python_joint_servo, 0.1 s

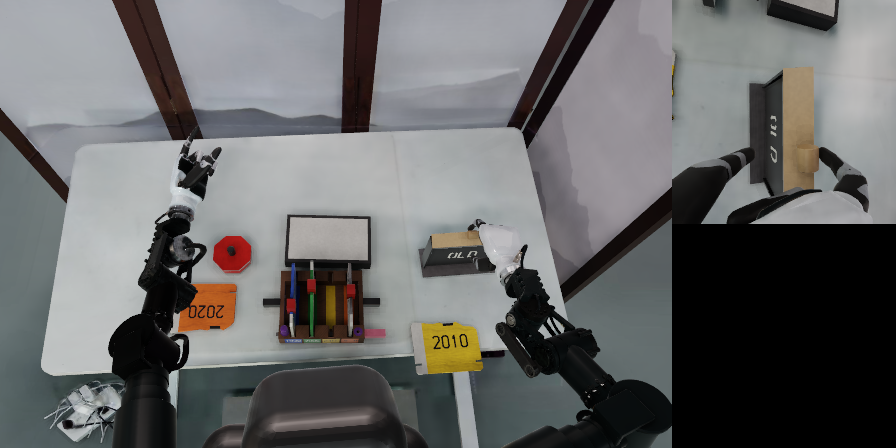R joints 46 -57 24 90 -81 -9 -21, 485 -327 162, 26 36 -89, 95 6 30, 53, tips -33 120 188, -38 187 193, -34 130 137, -57 132 135, -75 133 133. L joints -62 5 -38 -12 -14 -13 -11, 678 241 270, 58 -45 68, 79 50 -35, 92, tips 55 103 187, 57 208 184, 48 129 136, 70 131 131, 89 132 128. Camera 1 -12 1275, 43 -2 -90, -1 -100 2
right.servo_j([0.798, -1.001, 0.411, 1.567, -1.409, -0.160, -0.358])
right.gripper.move(0.053)
right.move_thumb(-0.033, 0.120, 0.188)
right.move_index(-0.038, 0.187, 0.193)
right.move_middle(-0.034, 0.130, 0.137)
right.move_ring(-0.057, 0.132, 0.135)
right.move_little(-0.075, 0.133, 0.133)
left.servo_j([-1.083, 0.089, -0.656, -0.213, -0.252, -0.228, -0.196])
left.gripper.move(0.092)
left.move_thumb(0.055, 0.103, 0.187)
left.move_index(0.057, 0.208, 0.184)
left.move_middle(0.048, 0.129, 0.136)
left.move_ring(0.070, 0.131, 0.131)
left.move_little(0.089, 0.132, 0.128)

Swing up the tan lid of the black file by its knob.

right.servo_j([0.711, -1.030, 0.404, 1.614, -1.464, -0.314, -0.341])
